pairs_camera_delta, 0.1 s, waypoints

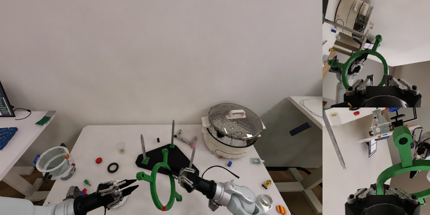R 24 244 603, -91 -38 13, -29 39 -87, 14. L -92 265 524, 94 -32 15, -25 -90 -37, 26. Camera 833, -1 -76 -65

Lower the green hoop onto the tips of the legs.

R: position x=+7 y=-31 z=+3 rotation rx=-0.4 ry=+3.8 rz=-3.2 grip=-14 | L: position x=-14 y=-19 z=+14 rotation rx=+2.4 ry=-1.7 rz=+2.8 grip=+1
